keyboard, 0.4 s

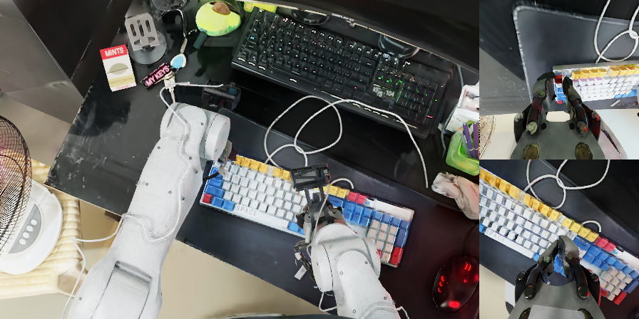R 147 1281 210, -11 82 56, 98 0 20, 0. L -40 1274 313, 14 99 9, 94 -10 -32, 13. Camera 1327, 0 97 23, 100 0 0

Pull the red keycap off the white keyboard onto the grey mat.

R> f2 L> a5 f1 w33 i8 l3 x13
